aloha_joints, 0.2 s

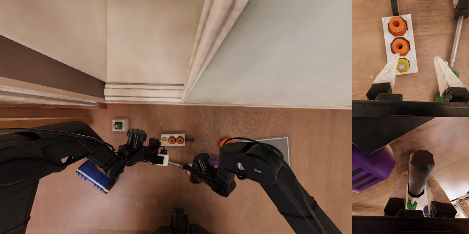R joints 35 145 -50 -59 -3 129, 48 -62 18, -21 40 -89, -90 27 34, 25. L joints -26 121 -47 -48 -16 82, 183 66 90, -11 -63 -77, -99 16 1, 52. Camera 357 7 605, -3 0 -100, -1 -100 0
[-0.453, 2.105, -0.827, -0.835, -0.285, 1.436, 0.52, 0.602, 2.535, -0.870, -1.035, -0.053, 2.247, 0.25]

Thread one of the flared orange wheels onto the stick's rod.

[-0.480, 2.106, -0.917, -0.781, -0.282, 1.391, 0.51, 0.602, 2.535, -0.869, -1.035, -0.053, 2.247, 0.00]
